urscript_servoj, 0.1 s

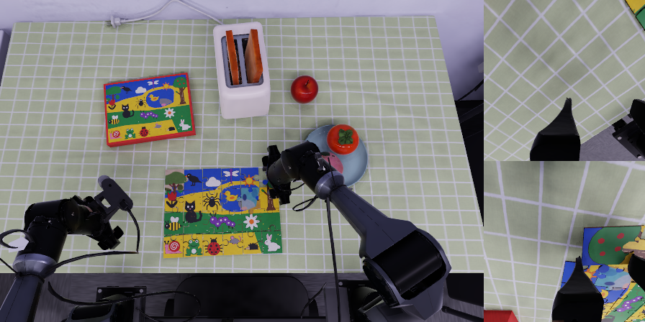R joints 29 109 -70 13 50 102, 304 -83 34, -1 19 -98, -98 -17 -3, 55. L joints 6 75 -41 -2 58 52, 199 314 80, -1 0 -100, -72 -70 0, 70. Camera 149 -3 848, 25 -1 -97, -2 -100 0
servoj([0.5135, 1.9088, -1.2224, 0.2184, 0.8753, 1.7850]) # right
rq_move(114) # right
servoj([0.1091, 1.3107, -0.7074, -0.0435, 1.0138, 0.9151]) # left
rq_move(77) # left

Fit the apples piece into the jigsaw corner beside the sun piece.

servoj([0.5264, 1.9848, -1.3276, 0.2284, 0.8917, 1.9567]) # right
rq_move(131) # right
rq_move(75) # left
